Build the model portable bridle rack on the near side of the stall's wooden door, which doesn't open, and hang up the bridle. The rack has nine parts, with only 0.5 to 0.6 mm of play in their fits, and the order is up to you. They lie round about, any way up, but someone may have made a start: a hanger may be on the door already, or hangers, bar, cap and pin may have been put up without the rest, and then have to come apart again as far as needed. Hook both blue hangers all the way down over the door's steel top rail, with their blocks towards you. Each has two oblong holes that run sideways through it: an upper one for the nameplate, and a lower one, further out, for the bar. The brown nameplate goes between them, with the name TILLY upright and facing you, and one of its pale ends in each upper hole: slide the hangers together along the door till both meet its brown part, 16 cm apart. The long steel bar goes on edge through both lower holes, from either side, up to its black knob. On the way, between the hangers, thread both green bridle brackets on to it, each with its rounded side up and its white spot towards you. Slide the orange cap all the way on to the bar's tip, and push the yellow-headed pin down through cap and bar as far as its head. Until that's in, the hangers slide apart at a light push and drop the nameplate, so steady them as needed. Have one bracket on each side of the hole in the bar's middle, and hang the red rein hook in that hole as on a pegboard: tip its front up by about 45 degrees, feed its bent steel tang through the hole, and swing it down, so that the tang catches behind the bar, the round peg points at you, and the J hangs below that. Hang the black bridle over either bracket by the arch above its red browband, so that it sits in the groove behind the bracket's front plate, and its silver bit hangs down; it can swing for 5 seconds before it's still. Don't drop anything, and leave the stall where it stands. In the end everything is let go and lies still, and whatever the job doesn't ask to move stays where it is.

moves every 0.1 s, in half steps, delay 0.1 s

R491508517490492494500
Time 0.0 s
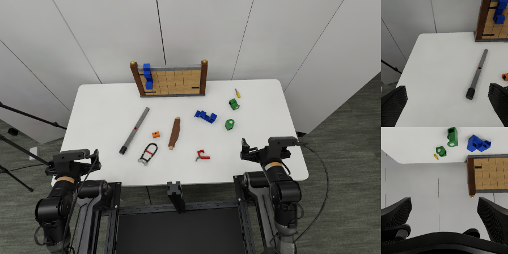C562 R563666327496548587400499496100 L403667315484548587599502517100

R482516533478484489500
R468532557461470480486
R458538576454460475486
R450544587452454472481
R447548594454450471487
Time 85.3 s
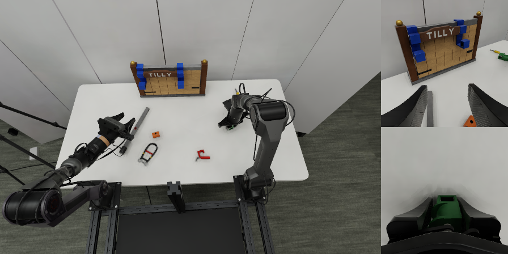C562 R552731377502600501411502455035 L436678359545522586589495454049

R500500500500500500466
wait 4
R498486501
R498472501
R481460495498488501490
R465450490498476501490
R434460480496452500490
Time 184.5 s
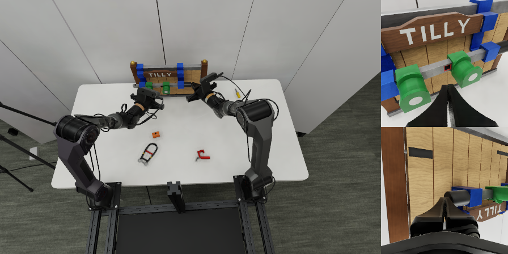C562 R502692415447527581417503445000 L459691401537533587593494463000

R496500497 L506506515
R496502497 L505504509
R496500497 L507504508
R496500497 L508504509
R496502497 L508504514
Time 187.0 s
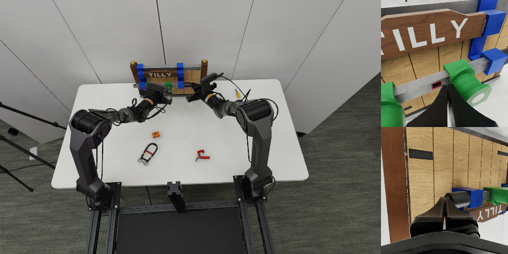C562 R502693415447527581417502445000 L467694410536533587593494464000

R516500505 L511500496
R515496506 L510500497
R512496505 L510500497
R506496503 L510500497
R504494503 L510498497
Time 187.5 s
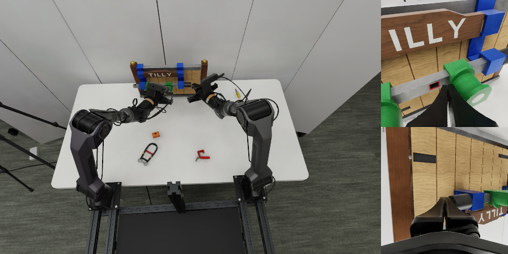C562 R504694415448528581416503445000 L468694410536533587593494464000

R501494502 L505498497
R501496502 L503500498
R501496502
R501496502
R500496500
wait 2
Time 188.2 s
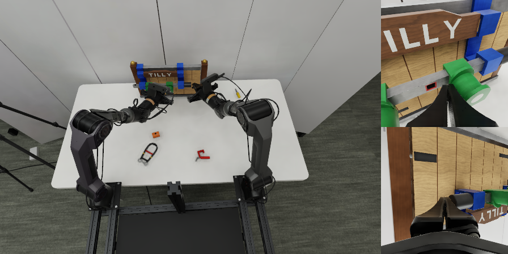C562 R504693415448527581416503445000 L468694410537533587593495463000

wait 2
R509500488 L496496489
R520500478 L489492476
R515514448488498495500 L482484460
R505526424480494493500 L474474450503500498500
R476546396464490488521 L470462466508500498500
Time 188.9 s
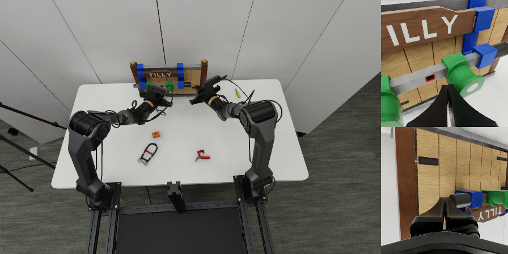C562 R507694411449531580416502446000 L467694405537534586593495462000

R453566379450488484521 L469454485511502499500
R433576372443488479536 L468448504514502497500
R428578371441488476523 L465444515514502497500
R422576372440492471526 L458446512514504497500
R420568377442498470517 L456446507514504497500
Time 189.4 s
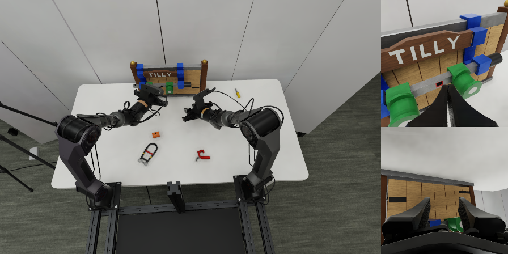C562 R496707387450563560420494440047 L463685403540528588591497460000

R413554390448504469508 L443446493514506497500
R410550401450510468500 L430448482512506498500
R421544420459516468500 L413458459510508497500
R429536434468516467500 L402464443507508496500
R441528453475518472500 L394476422503508496500
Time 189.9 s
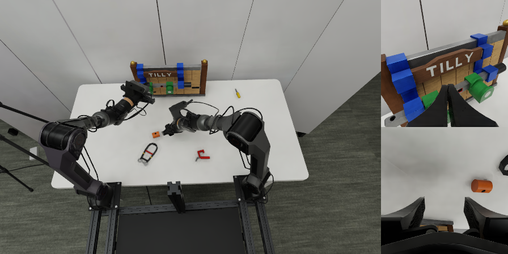C562 R477716367467587536417492445059 L450675400544520588590499455000

R449524467480518477500 L391484407500508496500
R452520476484518479500 L392492398495504496500
R451516482485518481500 L394500392494502497500
R451512486486520483500 L398506387490496499500
R450510489488520486500 L401510384487494501500
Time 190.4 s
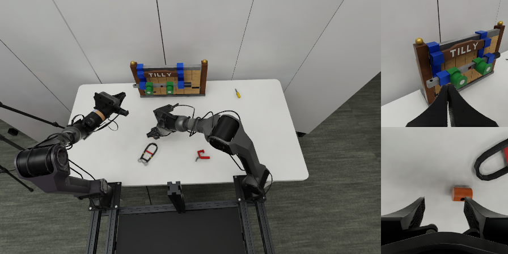C562 R465719362484594529410498456059 L426672381546519587589498454000

R460510490490518490500 L407514383483488503500
R468510493492514491500 L412516384480484502500
R483510494493508492500 L433518400480484502500
R494510494496504493500 L450518418480484502500
R501510493 L474514450486490499500
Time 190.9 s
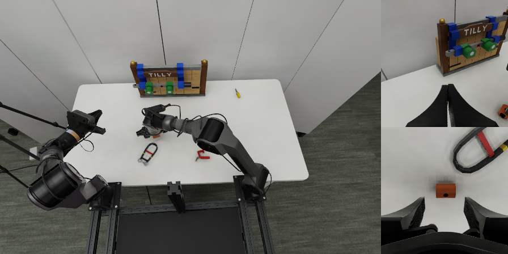C562 R457719362491596526407501464059 L407673360536529589593497463000

R502510495 L491510475492494498500
R499510494 L499506489497496495500
R499508494 L499504494
R500508496 L500504496
R501504497 L498504497
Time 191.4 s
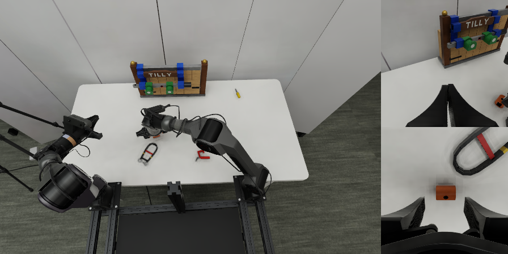C562 R458720361493597525407502464059 L405674356534532588594496465000

hold
hold
hold
hold
hold
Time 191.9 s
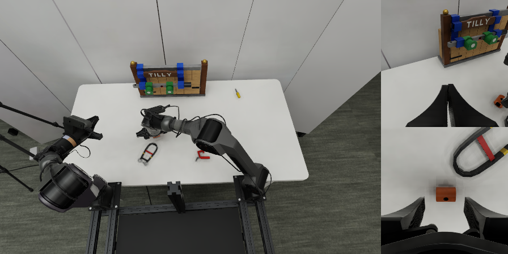C562 R458720361493597525406502465059 L405674355534532588594495466000

R498514505
R499526510500502500500
R497544515
R495552519501502502500
R491542521503502505500
R489530522504502507500
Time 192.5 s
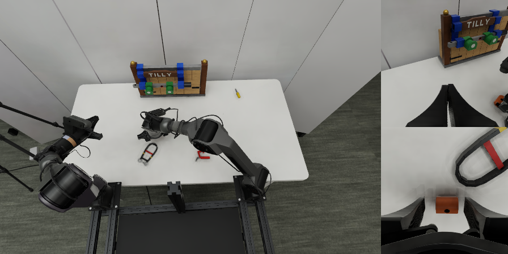C562 R458727361495597523406504466059 L405674355534532588594495466000

R492514518503500505500
R496506514
R498502513504500503488
R497498511502500503488
R497498511502500503494
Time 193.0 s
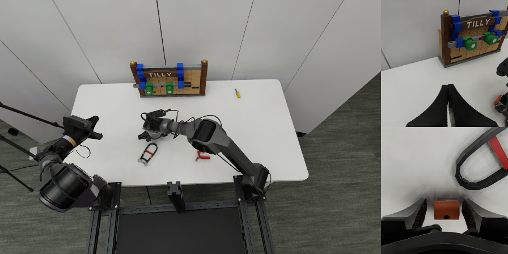C562 R457730362495597523406503466050 L405674355534532589594494466000

R497498511
R496498509
R498500505
R499500503503500501460
R499500503502500499460
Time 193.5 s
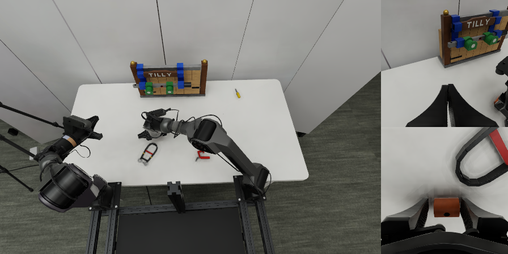C562 R457730364493597524406502467041 L405674355534532589594494466000

R502500499500500500467
R501502497500500500467
R501502497500500500467
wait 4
R502488499 L524494505499502489516
R500474500 L544488510498504476516
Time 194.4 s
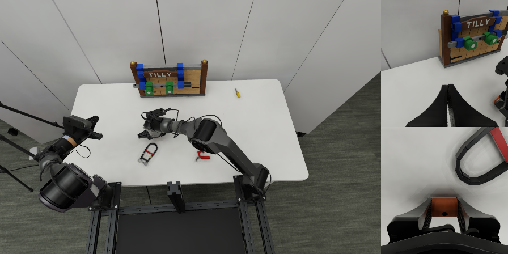C562 R457730364493597525406502466034 L405674356534532589594494466003

R499450503492508507490 L579478513494508457540
R497426504485514515490 L597472514492510445535
R491400508472524532490 L609466510486510439536
R485386511465532545490 L610462507484512435520
R482376508460536552490 L604458501480512436508
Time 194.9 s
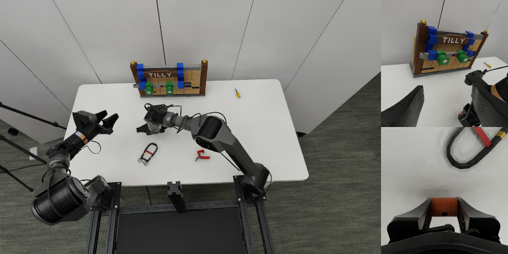C562 R456720365485597517404489476034 L423669358550522584584463460062

R479372500458536556490 L600456499478512437500
R478366494457536558490 L580462496478510448500
R478362489457534558490 L562470495481508458500
R480360488455532559490 L534482499489504476500
R479358491456530561490 L514490501494502490500
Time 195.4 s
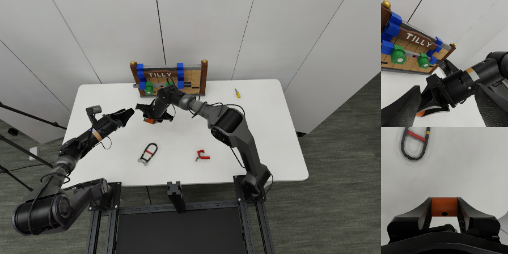C562 R454697366451587500413451512034 L440662357563511577558428462066

R481358490456528561490 L502496503
R482356492456528561490 L502498503
R484374495463522553490 L502498503
R487392498473518545490 L502498503
R491430500484510529490 L499496503
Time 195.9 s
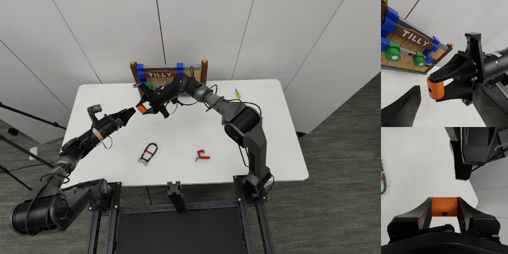C562 R450673364421561491442432545034 L441661357564510576555425464066

R496458500494506517490
R497476502499502507490
R498482501
R498480501
R498480501
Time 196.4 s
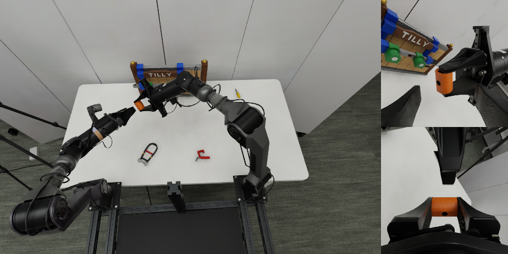C562 R449669364417554491449431551034 L441661357564510576556426463066

R498482501
R498484501
R498490501
R500494500
hold
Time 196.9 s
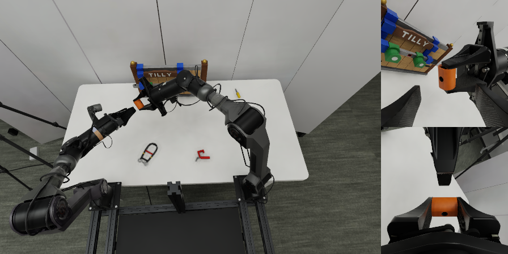C562 R449667364416553492450429550034 L441661357564510576556426463066

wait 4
L505502504
L508502509
L512502518502502499500
L516504525
L520504528
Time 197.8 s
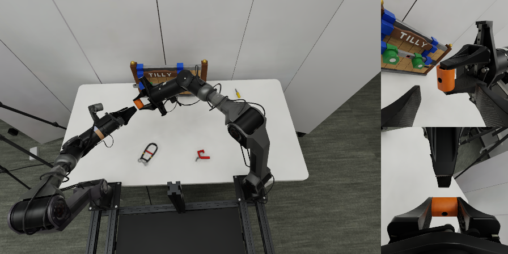C562 R449666364416553492451429551034 L443661359565510576556427461066

L521506529501500497500
L521504529
L521504529
L518504524
L516504521
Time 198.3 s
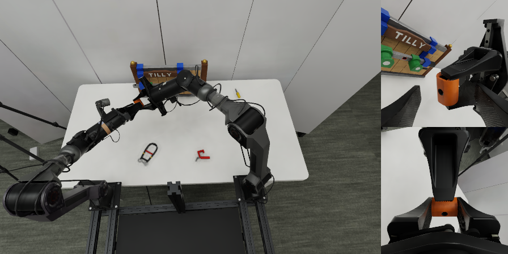C562 R449666364416553492451429551034 L447662364565509575555426461066

L510504513
L505504509
L502504503500500500474
L504504503500500500474
L503504501500500500487
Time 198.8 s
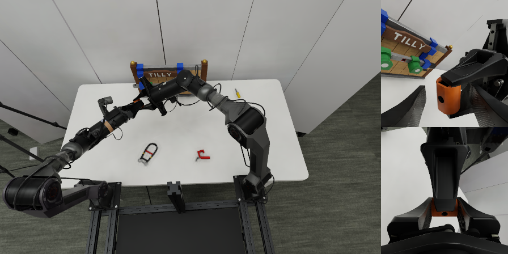C562 R449666364416553492451429551034 L448662366565509576556426461048

L503504501
L501504502
hold
L500502500497500499460
L500500500499500498460
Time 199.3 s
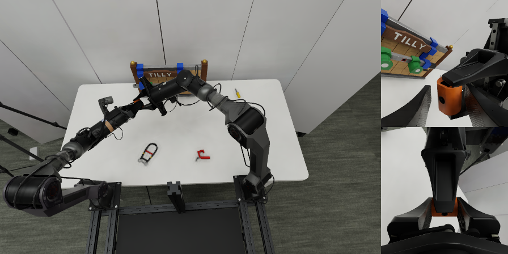C562 R449666364416553492451429551034 L449662366565509576555426461034

L500502500498500501474
L498502501498500501474
L498502501497500499474
hold
hold
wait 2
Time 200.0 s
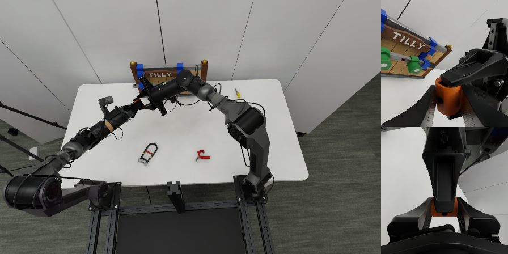C562 R449666364416553492451429551034 L449662366565509575555426461027

R500500500501500502515
R499500498501500502515
R499500498501498502512
hold
R500506500
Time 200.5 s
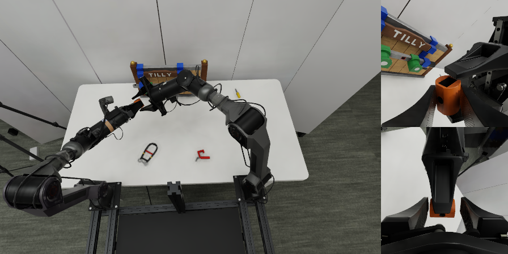C562 R449666364415552492451428550048 L449663366565510575555426462027

R501506502
R514500504498502497500
R528492505
R551486513506504494500 L494506510508496514490
R568484519516504491500 L488516523513494527490
R579500538536510482500 L475532541519488551490
R586520555553514475500 L467540555523486565490
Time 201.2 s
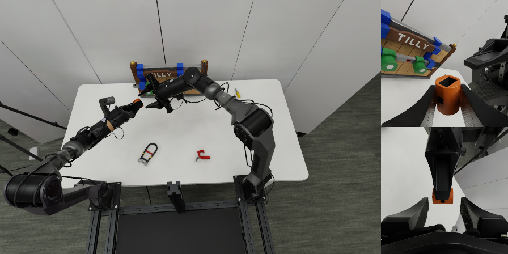C562 R457663366416554497451427548048 L447665368563513577563433460027

R584538565567514467482 L462544560522488577490
R583546575575514462482 L461546561521490582490
R585550578581512460479 L460546559517494584490
R585550578582510459487 L457544558516496585490
R585548578581506457484 L454542558511500585490
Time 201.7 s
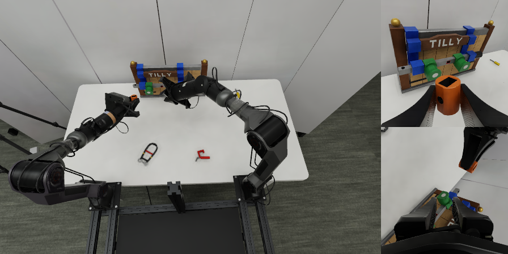C562 R475671378432567530436426519021 L440674380545532583589483458027

R585544578581502457490 L453542556509502586490
R586542576580496455489 L452540554502506586490
R585542574580492455494 L452538554499510585490
R586538576580488455500 L450534553494514584490
R583536575581486457500 L449532552491518583490
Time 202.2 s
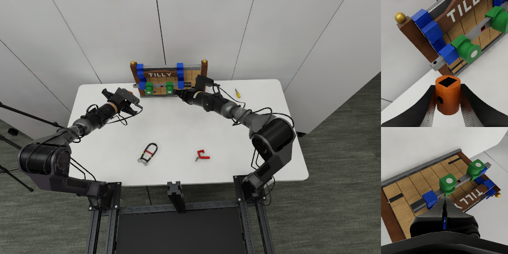C562 R493681392451561563416448484000 L431684391523551583580539454027

R574540575580478458500 L450530551487520579490
R568546572575474458500 L452530550485526579490
R548542569567470465500 L458524544485522568490
R520520544546476479500 L475516533486524549490
R507516542541476484500 L481516536482528546490
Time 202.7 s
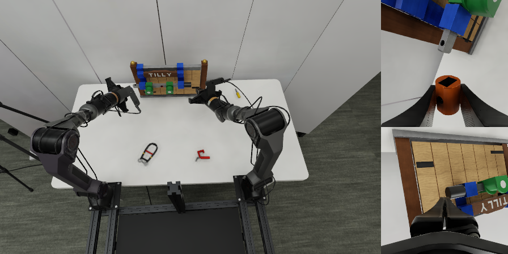C562 R509691406455538581411488456000 L422693401504565576541568439027

R493510541530480488500 L498516545482530542490
R484508546525484491500 L507518553481530540490
R475498537514490497500 L516514546488520527490
R473492529510494501500 L523508537494512515490
R479492516505494502500 L522502520497504504490
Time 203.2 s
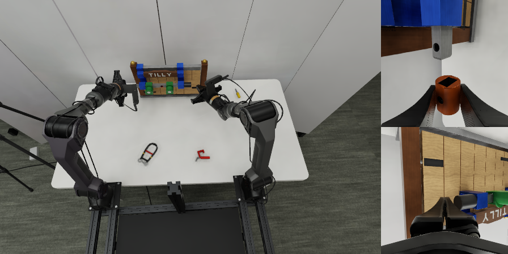C562 R509694414450530581415502448000 L421698410499574568510567427027

R484494509505496502500 L517498509
R488496502 L510494501
R489498501 L509494500
R489496501 L507494501
R489496501 L507494501
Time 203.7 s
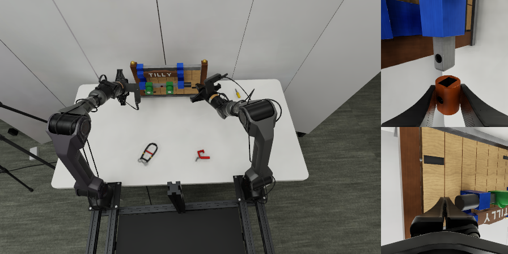C562 R508694415450529582415502447000 L423699412499575567508567426027

R489494501 L507494501
R491494500 L504496500
R496496500 L503496501
hold
hold
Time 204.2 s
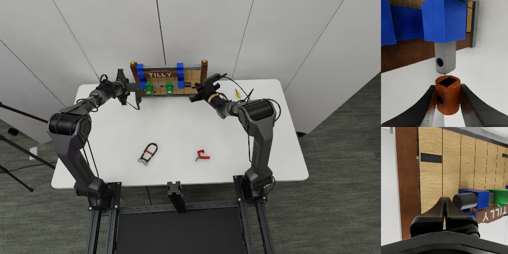C562 R507693415449528582416502446000 L424698412499574567508567426027

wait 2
R500500500 L502498499
R498498501 L504498500503500501490
R496498500 L510496497
R493498499 L511496496504500500490
R490500499500498500500 L513496495
R491500496 L512498493
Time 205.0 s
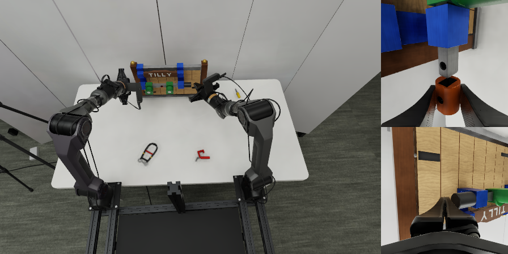C562 R505693415448527581416503446000 L425697412498573568508568427027

R492502498 L512500493503500501490
R489500497 L510502494
R489500497500498500500 L510504497
R492500498 L510504497
R493500499 L511504499
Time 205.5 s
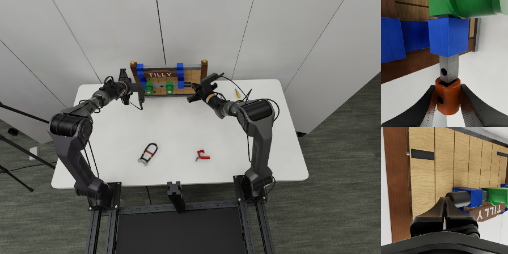C562 R503692415447526580417503444000 L427697412498572569508569428027

R492500498 L513506499
R492500498499498498500 L516506500
R492502498 L519506501
R492502498 L524504502
R492502498 L531504501
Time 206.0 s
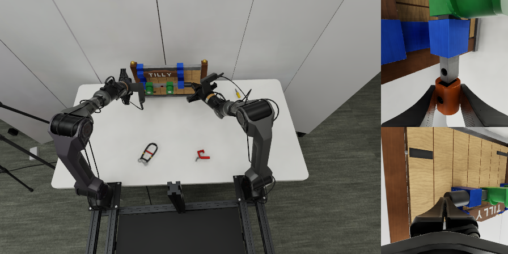C562 R503692415447526580417503444000 L427697412496572569509569428027

R492502498 L529504502
R494502497 L536504503502506495490
R494502497 L540504503502508495490
R494502497 L540504503502506495490
R494502497 L546504504502508495490
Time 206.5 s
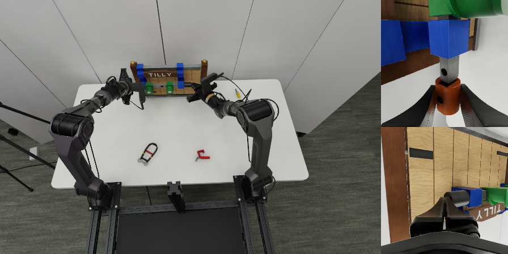C562 R503692415447526580417503444000 L427697412495573568509568428027

R494502497 L552504503502508495490
R494502497 L550504504504508495490
R494502497 L555504504503510494490
R494502497 L562502504505512493490
R494500497 L565502505505512493490
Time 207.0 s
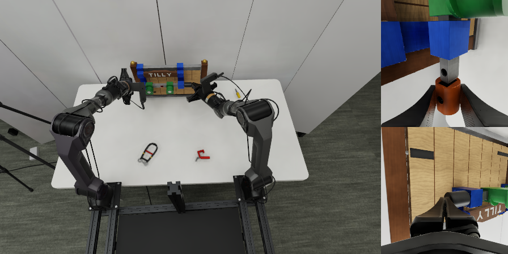C562 R503692415447527580417503444000 L427697412493573568509568427027

R494500497 L570500507506514490490
R493500495 L575498506506514490490
R493500495 L577498507508516489490
R493500495 L579498506508516489490
R500500500500500500500 L500500500500500500490
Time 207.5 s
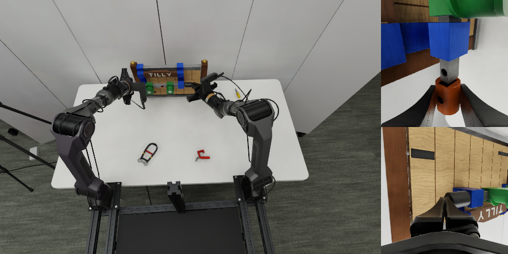C562 R503692415448527581416502445000 L427697412492573568509568427027

hold
L507500501
L507500501
L508500502
L508500502
L504500503503504496508
L497498504503504496500
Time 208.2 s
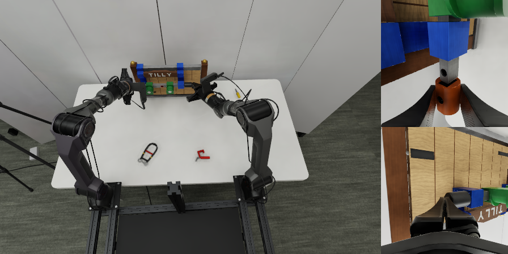C562 R503692415448527581417502445000 L427697412491573567509568427027

L497500502503506494500
L496502500504508491500
L497504499504508491500
L496504497503506494500
L496504497
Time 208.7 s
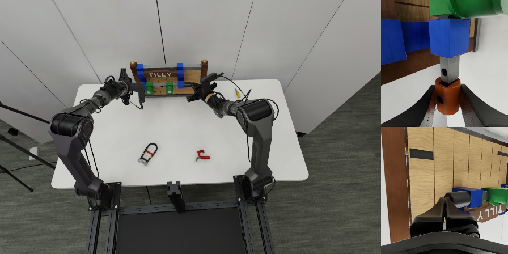C562 R503692415447527581417502445000 L427697412497573569508569428028

L496502497
L496502497
L495502496
L495502496
L496502497
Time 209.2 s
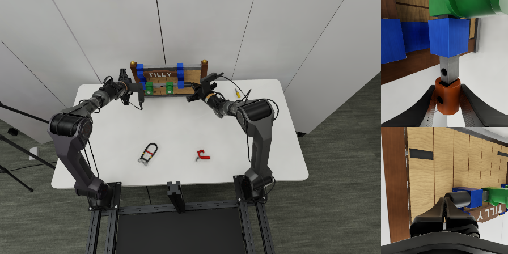C562 R503692415447527581417502445000 L427697412499572569508569428028

L496502497
hold
hold
hold
hold
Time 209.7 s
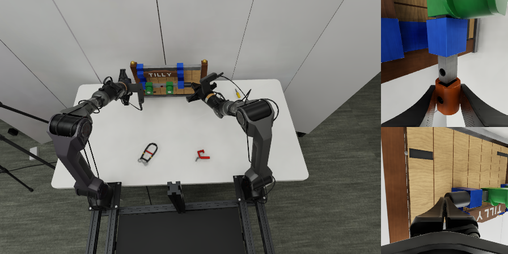C562 R502692415447527580417503444000 L427697412499572569508569428028

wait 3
R507498505501502502500 L501502497
R513494507501504502500
R513494507 L501502497498500501500
R506496503 L502502499
R505498502 L503504498
R503498501 L506504499
R502498499501500502500 L509504500
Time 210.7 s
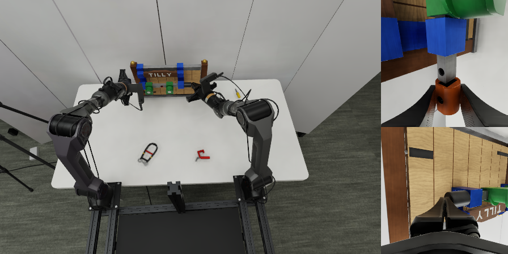C562 R502692415447527580417503444000 L427697412499572569509569428028

R504498500 L512504500
R504498500 L514504501
R504498500 L517504502
R504500500 L521504504
R505500502 L527504503
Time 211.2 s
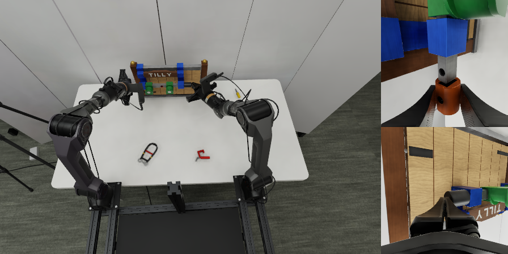C562 R502692415447526581417503444000 L427697412498572569510569428028

L531504503
L537502505
L539502504
L536502503
L539502504500506500500
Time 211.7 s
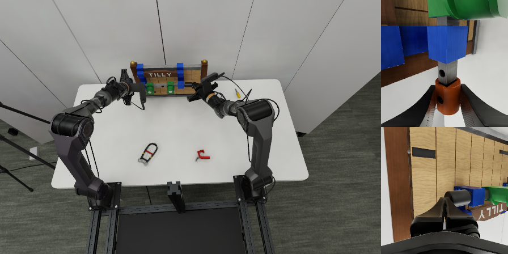C562 R504692415447526581416502445000 L428697412497573569511568428028

R496500497 L544502505500508500500
R496500497 L543502503500508500500
R496500497 L546500504502508499500
R496500497 L543500503502508499500
L537500505502506499500
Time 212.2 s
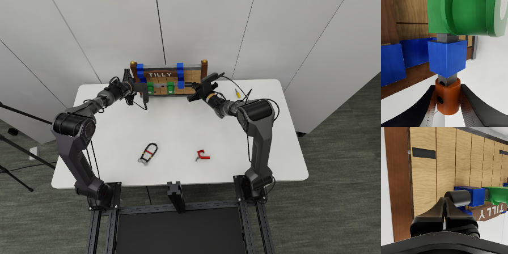C562 R504692415448526581416502445000 L432697412498573569510568428028

R497498499 L534498504502506499500
L532496505503506498500
L532496505503506498500
L532496505503506498500
L530494504503506498500
